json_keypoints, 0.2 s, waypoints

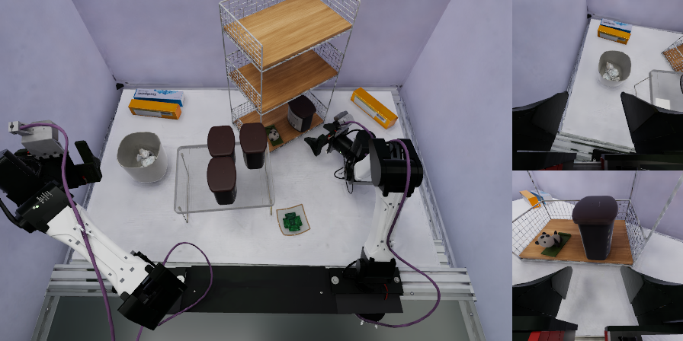R 496 -214 60, 77 63 -5, 63 -77 -2, 91. L 222 434 314, 89 15 -42, 17 -99 0, 89. Camera -156 -10 940, 49 2 -87, 0 -100 -2
{"right": {"points": [403.2, -290.1, 66.0, 460.7, -171.0, 61.5, 531.1, -256.9, 59.4]}, "left": {"points": [114.9, 416.3, 363.9, 231.3, 380.8, 313.4, 213.3, 488.1, 313.8]}}

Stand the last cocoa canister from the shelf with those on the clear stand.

{"right": {"points": [408.5, -299.0, 64.5, 462.6, -178.4, 64.7, 535.5, -262.1, 64.7]}, "left": {"points": [114.9, 416.3, 363.9, 231.3, 380.6, 313.4, 213.3, 488.3, 313.9]}}
